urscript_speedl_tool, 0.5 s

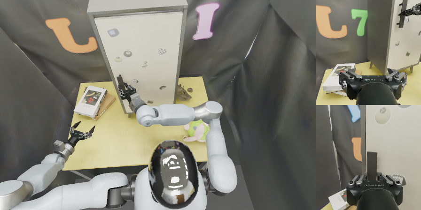R -228 798 644, -53 18 83, 84 0 54, 28. L -454 982 482, 31 27 91, 95 0 -32, 101. Camera 1315, -1 85 53, 100 2 0

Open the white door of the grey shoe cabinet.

speedl(in_tool([-0.027, -0.036, -0.162, 0.50, 0.00, -0.10]), a=5) # right
rq_move(255) # right
speedl(in_tool([0.000, 0.000, 0.000, 0.00, 0.00, 0.00]), a=5) # left
rq_move(1) # left
